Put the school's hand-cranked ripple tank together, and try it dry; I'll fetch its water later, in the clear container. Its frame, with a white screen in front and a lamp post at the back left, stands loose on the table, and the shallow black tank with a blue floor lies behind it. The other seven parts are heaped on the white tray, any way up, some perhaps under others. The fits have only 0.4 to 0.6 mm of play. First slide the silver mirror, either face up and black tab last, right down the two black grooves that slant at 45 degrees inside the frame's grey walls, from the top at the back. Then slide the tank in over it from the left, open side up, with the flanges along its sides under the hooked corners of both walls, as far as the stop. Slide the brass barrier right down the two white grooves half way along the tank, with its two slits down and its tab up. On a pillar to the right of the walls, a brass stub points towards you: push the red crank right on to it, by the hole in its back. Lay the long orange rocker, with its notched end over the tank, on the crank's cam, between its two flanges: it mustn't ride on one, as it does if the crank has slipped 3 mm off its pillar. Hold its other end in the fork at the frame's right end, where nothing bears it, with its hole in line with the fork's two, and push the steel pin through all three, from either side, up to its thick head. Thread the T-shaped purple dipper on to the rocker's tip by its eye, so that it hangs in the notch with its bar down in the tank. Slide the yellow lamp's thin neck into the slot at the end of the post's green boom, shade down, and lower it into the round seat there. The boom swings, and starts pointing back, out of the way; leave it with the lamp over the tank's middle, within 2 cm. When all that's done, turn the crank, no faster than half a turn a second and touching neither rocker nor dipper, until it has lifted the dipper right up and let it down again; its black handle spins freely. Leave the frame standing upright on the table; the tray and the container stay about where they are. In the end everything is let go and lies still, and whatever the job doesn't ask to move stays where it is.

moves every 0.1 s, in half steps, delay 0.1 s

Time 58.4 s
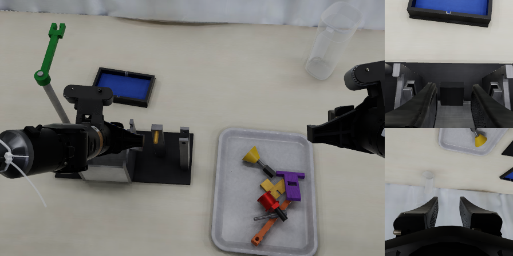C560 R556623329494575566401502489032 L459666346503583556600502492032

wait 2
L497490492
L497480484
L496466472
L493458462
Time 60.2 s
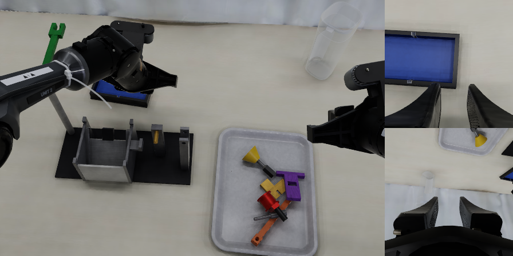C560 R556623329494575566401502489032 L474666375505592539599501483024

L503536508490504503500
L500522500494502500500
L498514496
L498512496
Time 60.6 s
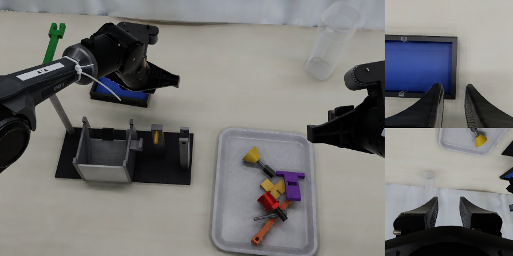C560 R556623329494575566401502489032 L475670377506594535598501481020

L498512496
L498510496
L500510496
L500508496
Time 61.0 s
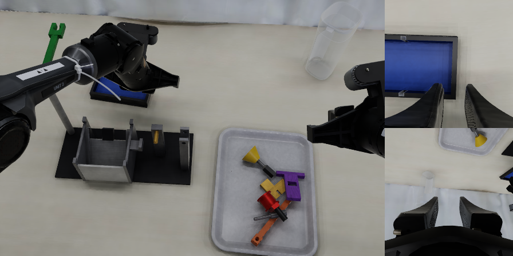C560 R556623329494575566401502489032 L475671377506594534598501481020

L498506498
hold
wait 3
L500514504
L503528508
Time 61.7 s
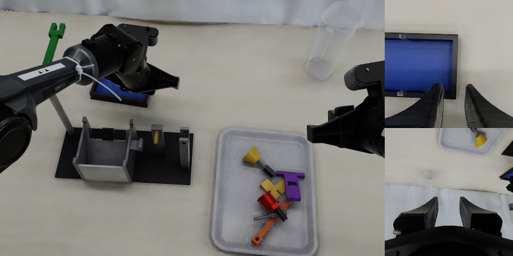C560 R556623329494575566401502489032 L475672377506594534598501481020

L505540514
L508542521
L508530523
L508518521
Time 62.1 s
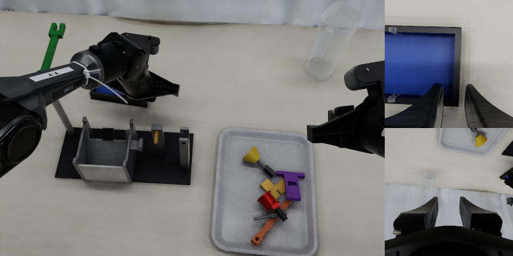C560 R556623329494575566401502489032 L474679377504595531598502481020

L508506519
L507502517
L507498513
L507496512
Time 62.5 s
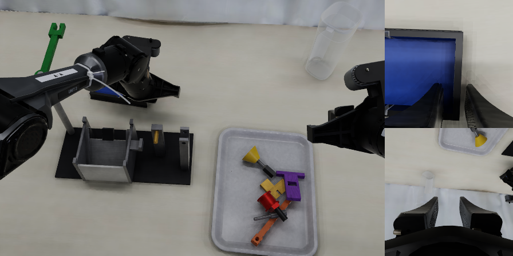C560 R556623329494575566401502489032 L475682379505595531598502481020

L507494510
L507494510
L507494510
L507494510
L505494508
L504494506
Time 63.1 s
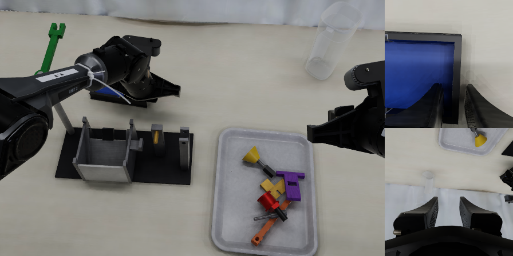C560 R556623329494575566401502489032 L475682379505595532598501481020

L502496504500500500480
L500498502500498502480
L500500500500498502493
L498502496498498502495
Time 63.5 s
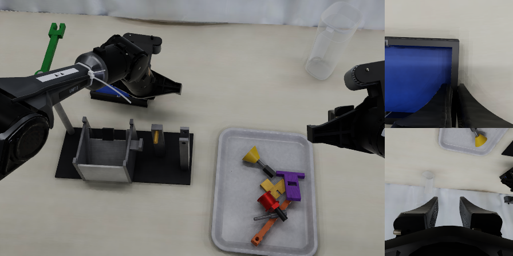C560 R556623329494575566401502489032 L476681380506594534598501481006

L496500496498500502495
L496500496498500502495
L498502498
L498500498
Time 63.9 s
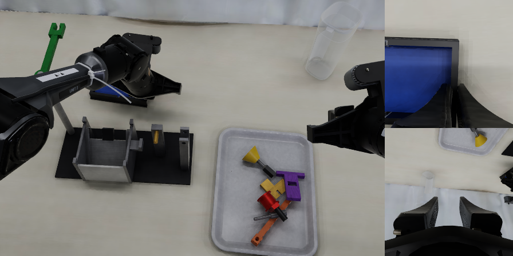C560 R556623329494575566401502489032 L475681380505594534598501482006

hold
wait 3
L500490498
L500478498
L500460498
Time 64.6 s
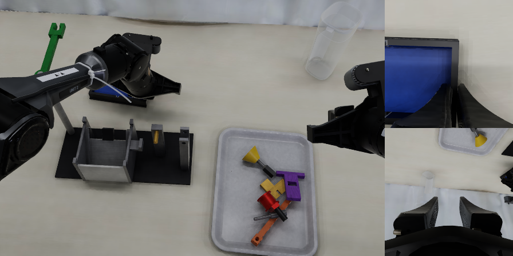C560 R556623329494575566401502489032 L475681380505594533598502482006

L502444500
L508416501504502496495
L514394501508502493495
L515380493511500487495
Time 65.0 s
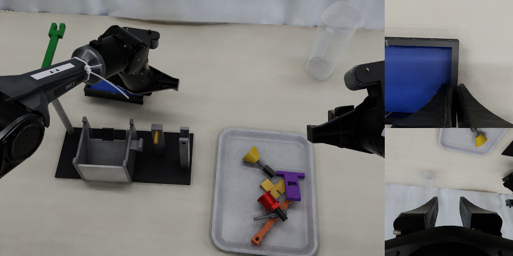C560 R556623329494575566401502489032 L474675379502595531598503482006

L519378483517496483495
L520380472518494479495
L517388465518494477495
L517390461520494474495
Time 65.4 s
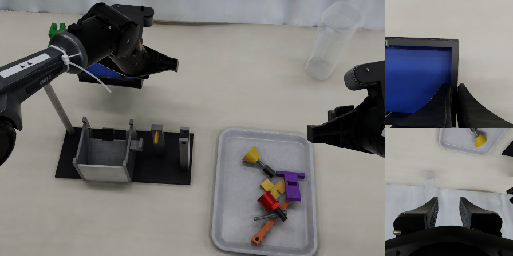C560 R556623329494575566401502489032 L475657377508592538599498484006

L515390461522494472495
L513392455522492470495
L510392453522492470495
L508396447522492468495
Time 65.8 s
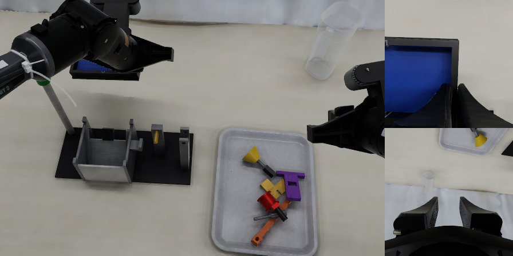C560 R556623329494575566401502489032 L475641370516587547599488488006

L504398446522494468495
L501402440521494466495
L497404438521496466495
L489412433522496468495
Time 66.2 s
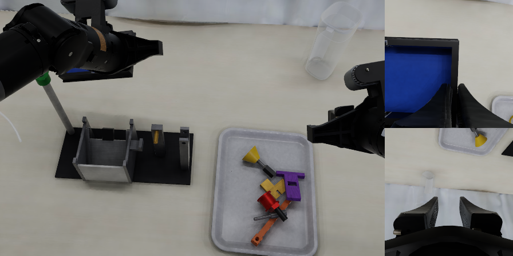C560 R556623329494575566401502489032 L473626360525579556597476491006

L482422427520498472495
L461456431513500491495
L443488436507504510495
L427514441500506526495
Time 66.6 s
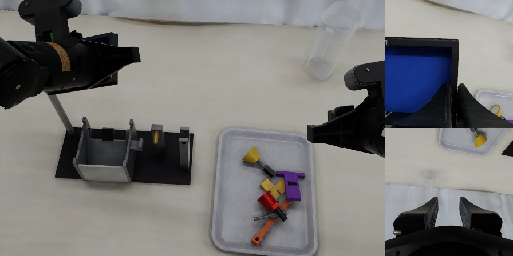C560 R556623329494575566401502489032 L468617348531573561594467491006

L419532444495508535495
L418546450491508535495
L421556458488506531495
L429570467484500523495
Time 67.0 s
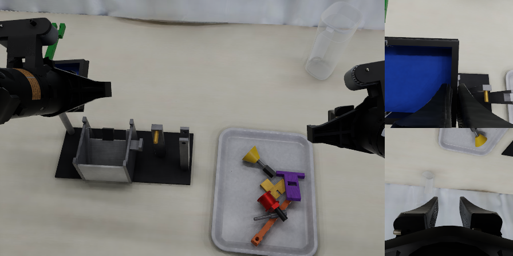C560 R556623329494575566401502489032 L456622339520580557598483490006

L438580475481498515495
L449588486481496512495
L459592493481496510495
L477598510483498509495
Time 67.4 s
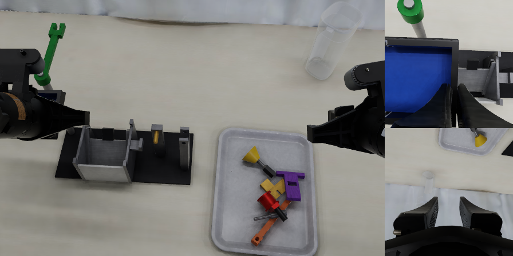C560 R556623329494575566401502489032 L444636335509588547600494493006

L488602523485500509495
L494604527487502507495
L492604525488502507495
L501578518492504505495
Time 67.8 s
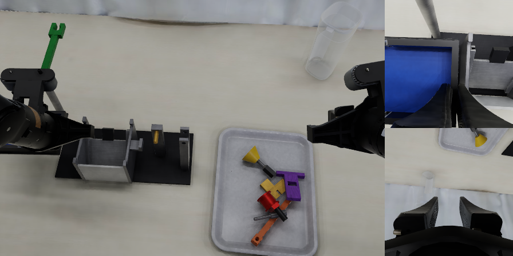C560 R556623329494575566401502489032 L442650336503593537600498496006

L511552511496504502495
L517524507
L516510505
L514504503
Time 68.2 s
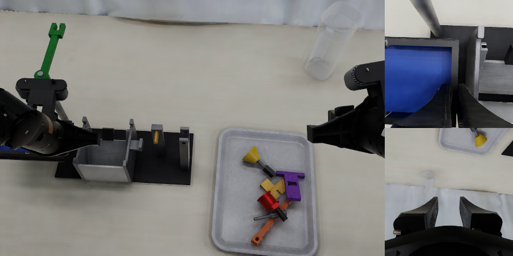C560 R556623329494575566401502489032 L441661337500595532600502495006

L510502503
L508502505
L508502505
L508502505
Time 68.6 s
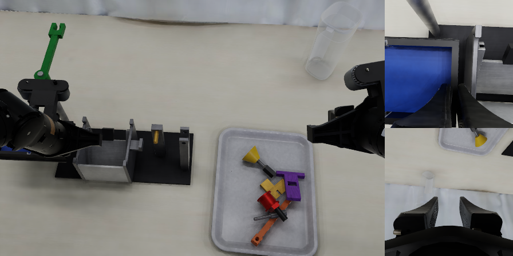C560 R556623329494575566401502489032 L442661338500595533600502495006

L506502504
L504500500
hold
hold
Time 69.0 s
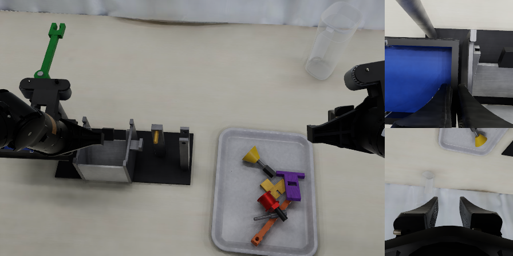C560 R556623329494575566401502489032 L443661338501594534600501494006

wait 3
L504498500
L508498499
L510498501500502502495
L512498501
